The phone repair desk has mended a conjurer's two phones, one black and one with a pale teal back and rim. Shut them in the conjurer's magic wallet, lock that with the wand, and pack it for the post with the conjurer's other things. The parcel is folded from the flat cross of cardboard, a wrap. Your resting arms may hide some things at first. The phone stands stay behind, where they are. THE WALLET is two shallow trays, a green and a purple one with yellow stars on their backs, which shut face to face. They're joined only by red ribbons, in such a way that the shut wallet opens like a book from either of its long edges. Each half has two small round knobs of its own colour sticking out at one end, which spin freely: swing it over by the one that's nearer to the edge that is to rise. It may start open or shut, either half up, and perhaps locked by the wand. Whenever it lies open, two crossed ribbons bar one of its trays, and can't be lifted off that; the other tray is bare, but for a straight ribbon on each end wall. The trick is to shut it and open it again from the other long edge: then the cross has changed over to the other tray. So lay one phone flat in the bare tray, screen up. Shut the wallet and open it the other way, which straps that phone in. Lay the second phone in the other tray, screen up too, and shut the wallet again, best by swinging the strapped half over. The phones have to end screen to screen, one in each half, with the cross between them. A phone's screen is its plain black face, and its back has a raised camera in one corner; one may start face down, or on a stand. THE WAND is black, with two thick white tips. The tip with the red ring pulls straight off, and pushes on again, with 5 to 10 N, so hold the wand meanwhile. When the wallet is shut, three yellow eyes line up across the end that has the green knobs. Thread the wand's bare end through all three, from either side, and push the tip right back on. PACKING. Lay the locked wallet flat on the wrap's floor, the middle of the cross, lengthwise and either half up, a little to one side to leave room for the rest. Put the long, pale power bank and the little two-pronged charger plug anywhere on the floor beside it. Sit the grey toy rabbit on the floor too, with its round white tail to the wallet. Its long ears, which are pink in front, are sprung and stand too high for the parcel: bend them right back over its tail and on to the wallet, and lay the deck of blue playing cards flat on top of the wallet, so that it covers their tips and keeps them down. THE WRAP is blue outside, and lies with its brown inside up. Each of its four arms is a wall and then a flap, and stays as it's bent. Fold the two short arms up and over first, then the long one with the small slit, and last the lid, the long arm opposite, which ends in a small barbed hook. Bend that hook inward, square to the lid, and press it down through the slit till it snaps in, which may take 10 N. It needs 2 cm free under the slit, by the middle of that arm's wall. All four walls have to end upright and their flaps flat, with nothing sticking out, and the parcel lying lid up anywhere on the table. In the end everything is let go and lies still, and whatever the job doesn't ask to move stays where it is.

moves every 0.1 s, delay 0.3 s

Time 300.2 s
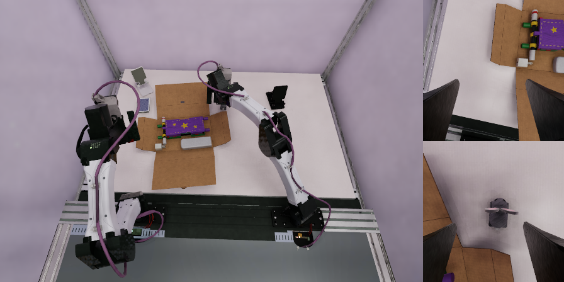C561 R516718430503569573600501496086 L423677357485563576598499519086

R512492508505506497500
R512493507504505497500
R512493507504505497500
R512493506504505496500
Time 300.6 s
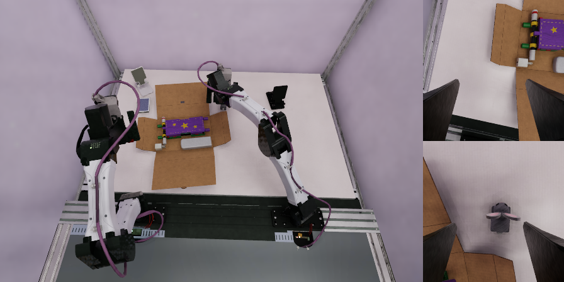C561 R515718431502567574600502495086 L423677357485563576598499519086

R512493506504505496500
R512493505503505496500
R512493505503505496500
R512493505503505496500
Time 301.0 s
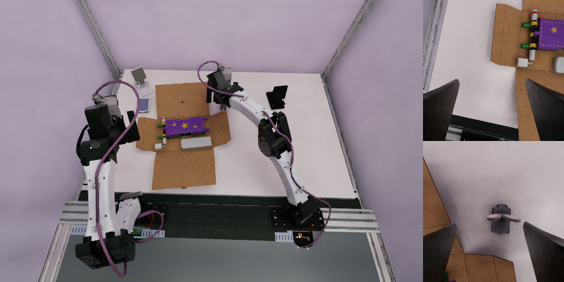C561 R515718432502567575600503494086 L423677357485563576598499519086

R512493505503505496500
R512493505503505496500
R512493505503505496500
R511493505503505497500
R509494504502504497500
R506495502502502498500
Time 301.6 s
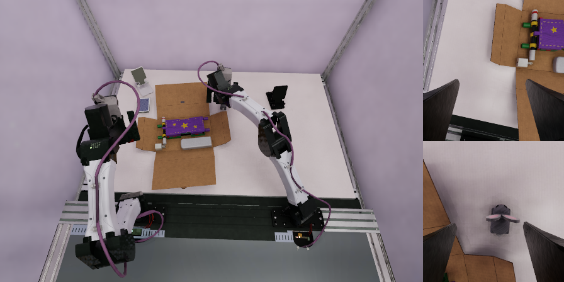C561 R515718432503566575600503494086 L423677357485563576598499519086

R503495501
R501496501
R501496501
R500496501
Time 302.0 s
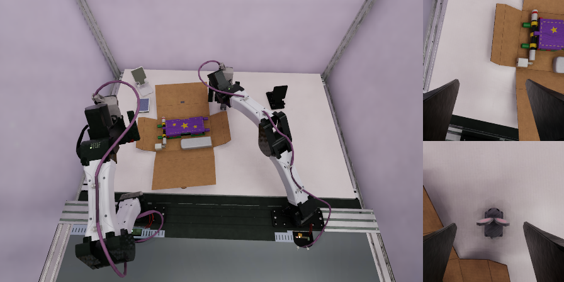C561 R518717433507565576600500491086 L423677357485563576598499519086

R500496501
R500496501
R500496501
R500496500
R500496500
R500496500
R499500499500500500495
R498504498500501500495
R498512497500501500469
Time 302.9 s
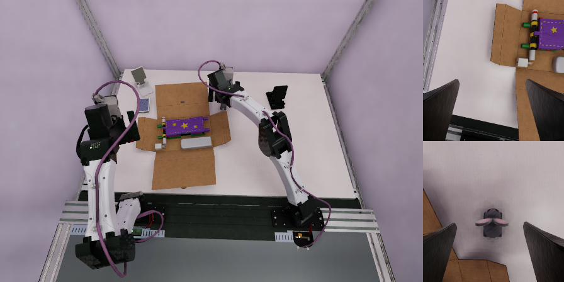C561 R518717433508564576600499490086 L423677357485563576598499519086

R498518496500502500473
R499520496500502500481
R499519496
R499515499
